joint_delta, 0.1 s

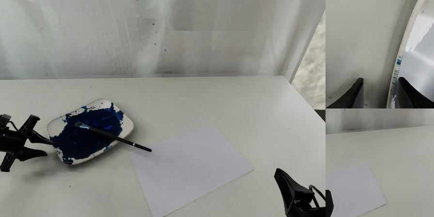R joints -1 0 1 0 20 6, 178 -280 165, 96 10 -28, 8 -99 -9, 100. L joints 26 118 -55 -64 45 28, 369 334 25, 38 -49 -78, 60 -51 61, 31. Camera -5 -36 486, 76 2 -65, 0 -100 -4

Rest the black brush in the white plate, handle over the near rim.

L465448463600579372503
